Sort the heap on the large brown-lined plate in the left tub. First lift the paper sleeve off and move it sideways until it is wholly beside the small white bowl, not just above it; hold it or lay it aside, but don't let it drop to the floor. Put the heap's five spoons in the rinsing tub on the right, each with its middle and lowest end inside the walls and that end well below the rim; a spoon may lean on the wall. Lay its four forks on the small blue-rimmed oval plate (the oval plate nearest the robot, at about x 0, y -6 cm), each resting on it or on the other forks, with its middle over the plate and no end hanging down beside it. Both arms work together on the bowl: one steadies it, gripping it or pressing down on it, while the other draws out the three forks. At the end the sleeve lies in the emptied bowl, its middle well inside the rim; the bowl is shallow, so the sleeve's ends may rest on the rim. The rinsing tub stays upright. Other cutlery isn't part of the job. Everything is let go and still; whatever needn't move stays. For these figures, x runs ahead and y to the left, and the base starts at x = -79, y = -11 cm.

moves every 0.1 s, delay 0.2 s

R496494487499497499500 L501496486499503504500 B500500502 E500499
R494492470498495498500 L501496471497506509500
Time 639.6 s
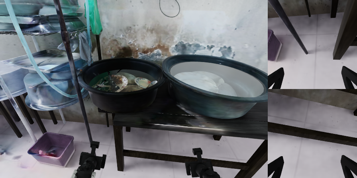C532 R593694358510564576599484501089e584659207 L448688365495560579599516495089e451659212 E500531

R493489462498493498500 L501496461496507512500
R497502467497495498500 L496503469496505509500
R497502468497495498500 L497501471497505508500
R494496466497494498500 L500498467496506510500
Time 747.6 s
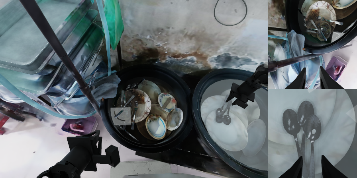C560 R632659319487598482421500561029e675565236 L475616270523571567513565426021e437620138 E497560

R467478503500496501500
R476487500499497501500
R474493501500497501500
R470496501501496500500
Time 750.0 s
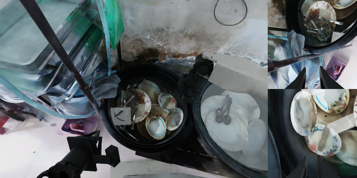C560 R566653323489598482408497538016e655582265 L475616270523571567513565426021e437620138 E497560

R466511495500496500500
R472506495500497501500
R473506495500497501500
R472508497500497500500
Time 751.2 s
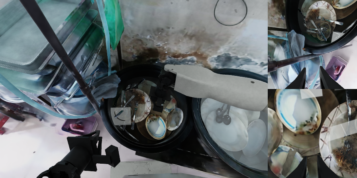C560 R533666317491597479403496526016e633595280 L475616270523571567513565426021e437620138 E497560

R467511498501497500500
R472505495
R472505495500497501500
R471509496500498500500
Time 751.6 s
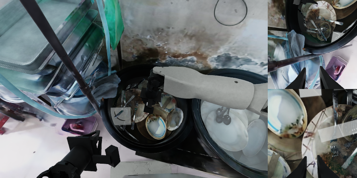C560 R524669318492598481403496523016e626598284 L475616270523571567513565426021e437620138 E497560

R470513496500498500500
R473507493499497501500
R483509494
R492513497
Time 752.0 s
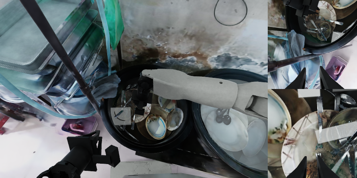C560 R513672317491598481402495520016e617601287 L475616270523571567513565426021e437620138 E497560

R498516498
R497514495
R496509496
R495506498
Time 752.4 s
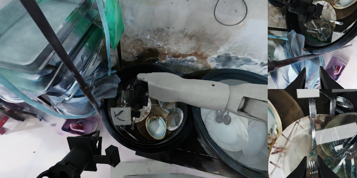C560 R508677316491598481402495519016e612604287 L475616270523571567513565426021e437620138 E497560

R497505498
R498505499
R498506497
R498506498
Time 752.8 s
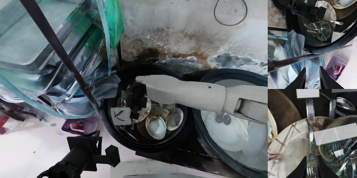C560 R507681315491598481402495519016e611606286 L475616270523571567513565426021e437620138 E497560

R498502498
hold
hold
R500498501
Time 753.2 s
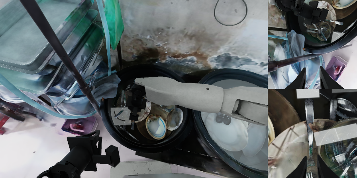C560 R506683314491598480402495519016e610607286 L475616270523571567513565426021e437620138 E497560

R500498500
R500498500
R500498501
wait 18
R500501500501500502500
R501504499501500504500
R503506499501501504500
R506508498500501504500
R506508499500501504500
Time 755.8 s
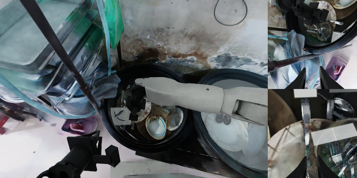C560 R505684314488597481402491518016e610607285 L475616270523571567513565426021e437620138 E497560

R505506499
R504505499500501502500
R502505500501501503500
R503506500501501504500
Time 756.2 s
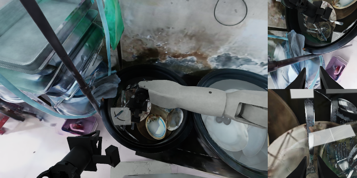C560 R506687313483597481403487519016e613608283 L475616270523571567513565426021e437620138 E497560

R504507499
R503505499
R501504499
R500504500
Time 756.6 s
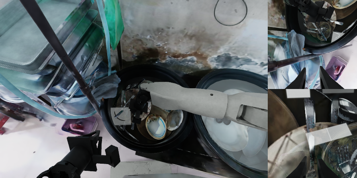C560 R507690313479596482403483519016e614609281 L475616270523571567513565426021e437620138 E497560

R500504499
R500504499
R499502498
hold
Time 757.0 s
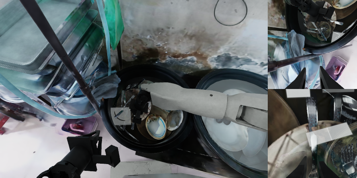C560 R507691313479596483404483520016e614610281 L475616270523571567513565426021e437620138 E497560

R500500499500500500494
R500500499500500500494
R499500499500500500492
R500500499500500500494
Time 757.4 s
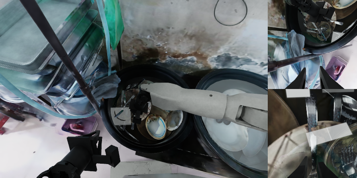C560 R507691313479596483404483520014e614610281 L475616270523571567513565426021e437620138 E497560

R500499500500500500495
R501499500500501499495
R501499500500501499495
R500499500500500500504
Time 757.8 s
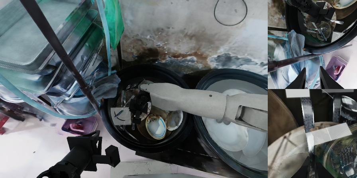C560 R506692313479596483404482520008e614610281 L475616270523571567513565426021e437620138 E497560

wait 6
R503491499
R505484499
R516467497500498500500
R528456495500497499500
R535461495501495499500
R536472496501494499500
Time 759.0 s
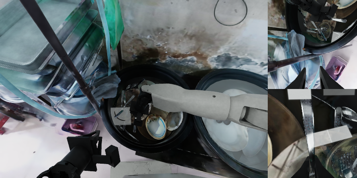C560 R508689309480596481403483518008e616609280 L475616270523571567513565426021e437620138 E497560

R535482488500492499500
R523489492500495499500
R525498491500496499500
R529504492500496499500
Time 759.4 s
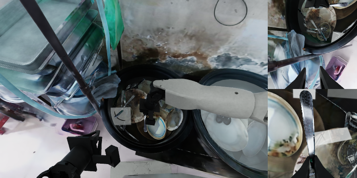C560 R522676306483597481402484509008e629601278 L475616270523571567513565426021e437620138 E497560

R533505490500496500500e524495482
R529505494500498499500e521497483
R520508492500498499500
R511508494
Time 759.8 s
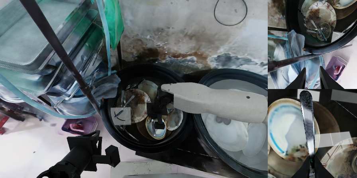C560 R532678302486597479401486503008e636599274 L475616270523571567513565426021e437620138 E497560

R506507494
R506506495500499501500
R507505497
R506504498
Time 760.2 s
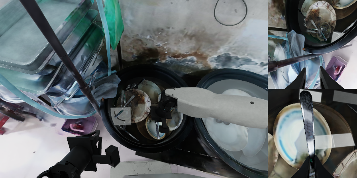C560 R536682299486597479401486501008e639600270 L475616270523571567513565426021e437620138 E497560

R506504497
R505504497499499500500
R506503498
R504502499e502503493
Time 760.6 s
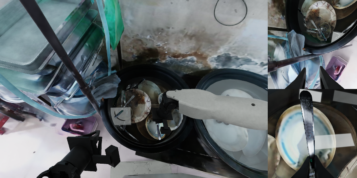C560 R537684298486597479401486500008e640600269 L475616270523571567513565426021e437620138 E497560

R503500500e502503494
R502499498
R502498501
R502497501
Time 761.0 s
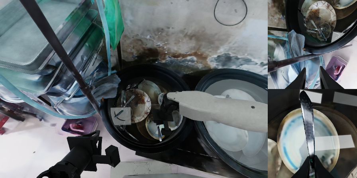C560 R538687297486597478401486500008e641602267 L475616270523571567513565426021e437620138 E497560

R502497501
R501497501
R501498500
R500498500
R500498500
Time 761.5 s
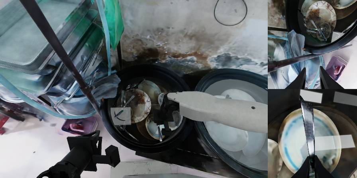C560 R539687297486597478401486500008e641602266 L475616270523571567513565426021e437620138 E497560

R500498500
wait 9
R501501500
R501504501
R500503501
R500505501
R500500500
R500500500
hold
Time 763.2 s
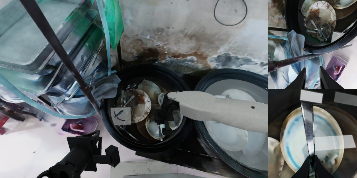C560 R540688298487597478401486500008e641602266 L475616270523571567513565426021e437620138 E497560

hold
R499499501500500500514
R499499501500500500511
R499499500500500500508
hold
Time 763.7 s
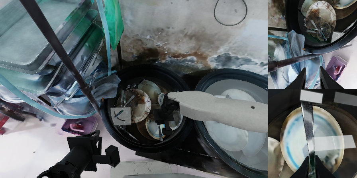C560 R540688298487597478401486500010e641602266 L475616270523571567513565426021e437620138 E497560

hold
hold
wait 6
R502490506500500500512 L504509510496498502500
R504481513500500500512 L507520520493496504500
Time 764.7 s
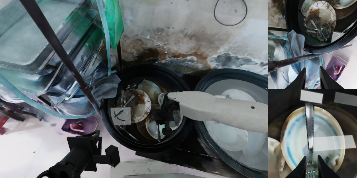C560 R540688298487597478401486500018e641602267 L475616270523571567513565426021e437621139 E497560

R506476516500500500508 L509526530493495506500e498540559
R507475525500502500500 L509527534493495507500e499540564
R506476528499504500500 L511530534491495507500e502537566
R506479527498504500500 L511531536491494508500e507534565
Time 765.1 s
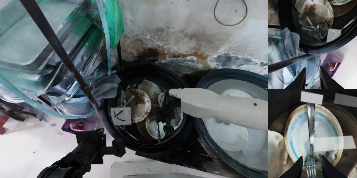C560 R541683300487596476401486500029e642600268 L477623275517577561514560421021e438628149 E497560

R503485528496507500500 L511531537491494508500e512531565
R500490528494509501500 L512532538490494508500e519528562
R498494529493510501500 L513531538491493507500e526525557
R494494527493510501500 L514531535492493506500e533520546
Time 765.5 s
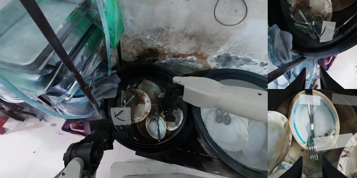C560 R543677310484595472401486509029e641597271 L480633283507584553513552416021e440638166 E497560

R493493526493510501500 L515530530493494505500e538515534
R493493526494509501500 L515528524493494504500
R492493525494510501500 L516529516495494501500
R493495515496506501500e489504505 L511517509498497499500e516501505
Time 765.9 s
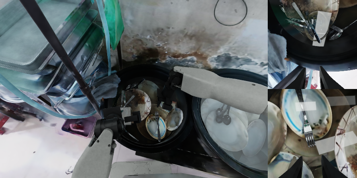C560 R542676320478591465404486524029e637597275 L485646295495590544517544412021e451646181 E497560

R491495513496506501500e488505505 L509518508499497499500e522499496
R494497507497504500500e492503503 L506511504e507499499
R496499503e495501502 L505507501e491499504
R495498506497503500500 L505512503500497499500
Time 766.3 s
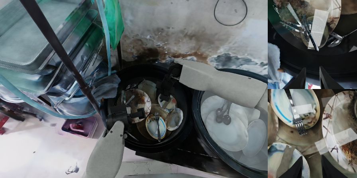C560 R540673327473589463407486533029e634597278 L489653299493591541521542411021e458647184 E497560

R495498506497503501500e494500504 L501510506e487499507
R488497510495506501500 L508520505499497499500
R481495513494508501500 L513527505498496499500
R476495516493510501500 L512532508499494499500
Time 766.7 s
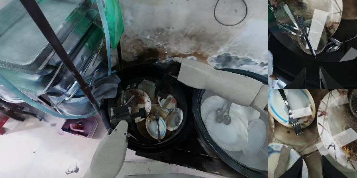C560 R539674330471587460409487539029e630599280 L492659300493591540525540412021e458647184 E497560

R469494513493510502500 L511535504498496498500
R466495510492510501500 L507536500e526496485
R465496508492509501500 L502537499e530495481
R462495504492510502500 L503525495
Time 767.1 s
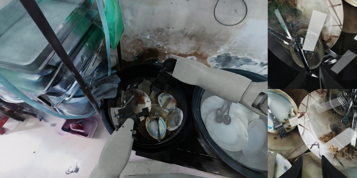C560 R530674335463582456416491553029e623601283 L496671303492592539530540413021e462647184 E497560

R459495501492511502500 L507509495
R467496500493509501500 L502499499
R469500491495506501495 L499497502
R468501482496504501495 L499498501
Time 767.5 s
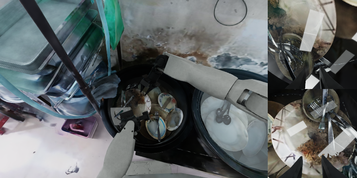C560 R517672338456577454425495565029e614604286 L497681302492593537531537413021e468646180 E497560

R468501479497504501500
R467501475497503501500
R468501473497503501500
R472502474497502501500
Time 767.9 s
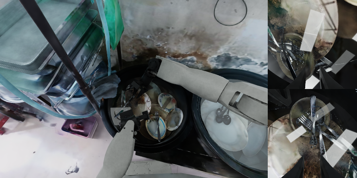C560 R506673333452575454430498571025e609607286 L497680302492593537531538413021e468646180 E497560

R482501481
R487505486
R489508489
R489509490
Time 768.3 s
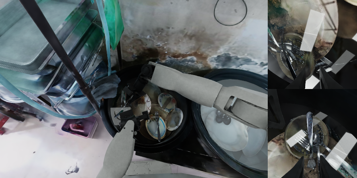C560 R496674325449573454432499573025e606610284 L497680302492593537531538413021e468646180 E497560

R490508490499500500500
R492506492
R494504494
R495504495
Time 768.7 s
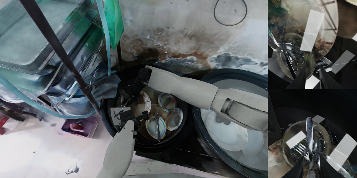C560 R493677322449572453432499573025e604612283 L497680302492592537531538413021e468646180 E497560

R494504495
R494504495
R495503495
R497501496
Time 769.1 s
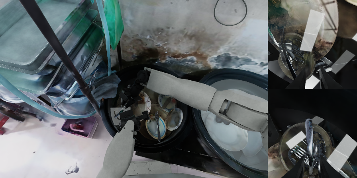C560 R491679320449572453432499573025e603613283 L496680302492592537531538413021e468646180 E497560

R498500498
hold
hold
hold
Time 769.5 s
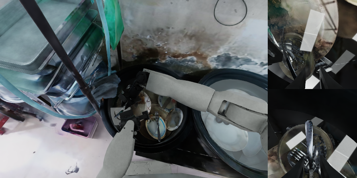C560 R490680319449572453432499573025e602614283 L496680302492592537531538413021e468646180 E497560

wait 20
L500501501
L499504502
L499506502
L499507502
L500506503
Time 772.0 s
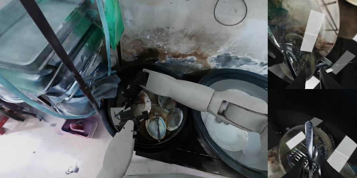C560 R490680319449572453432499573025e602614283 L496681303492592538531538413021e468646180 E497560

L500505503
L500504503
L500504503
L500504503
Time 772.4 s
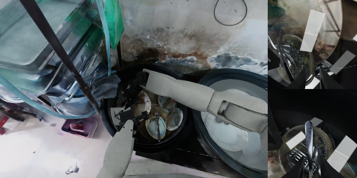C560 R490680319449572453432499573025e602614283 L496684303492592538531538413021e468646180 E497560

L500504503
L500503503e506498500
L500504502e506498500
L502501501
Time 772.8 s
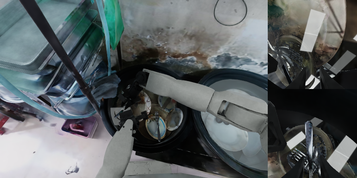C560 R490680319449572453432499573025e602614283 L495686304492592538531538413021e468647181 E497560

L503500500
L503499500500500500485
L503499500500500500485
L502499500500500500493
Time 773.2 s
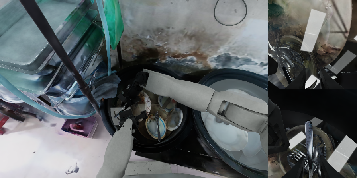C560 R490680319449572453432499573025e602614283 L495687305492592538531539413017e469647181 E497560

L502498500
L502499500
L502499500
L501499500
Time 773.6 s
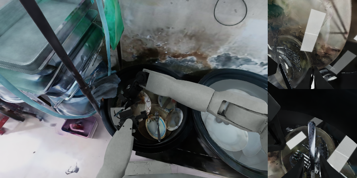C560 R490680319449572453432499573025e602614283 L495687305492592538531539413004e469647181 E497560

L501498499
L500498499
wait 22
R500501499
R498503496
R498504495
R497505493
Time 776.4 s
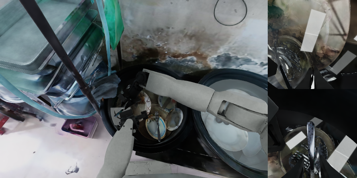C560 R490681319449572453432499573025e602614282 L495687305492592538531539413004e470647181 E497560

R497505493
R498505494
R498504495
R497505495
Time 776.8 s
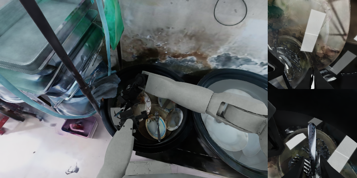C560 R489683317449572453432499573025e601615282 L495687305492592538531539413004e470647181 E497560

R497503496
R497503496
R498503497
R497503497
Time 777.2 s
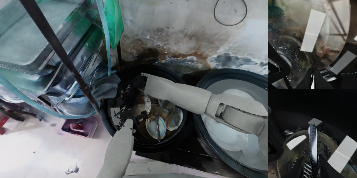C560 R488684316449572453432499573025e601616281 L495687305492592538531539413004e470647181 E497560

R497503496
R498502497
R499500498
R500500499500500500494
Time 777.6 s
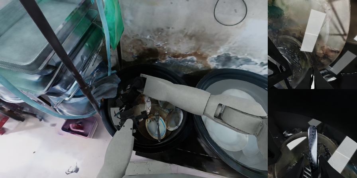C560 R487686315449572453432499573025e600617281 L495687305492592538531539413004e470647181 E497560

R501499499500500500494
R501499499500500500488
R501499500500500500490
R500499500500500500491
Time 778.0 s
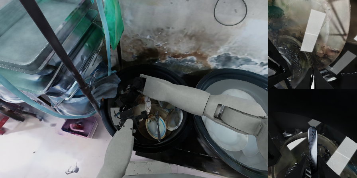C560 R486686315449572453432499573017e600617281 L495687305492592538531539413004e470647181 E497560

R500499499500500500493
R500499500500500500495
R500499500500500500495
R500499500500500500504
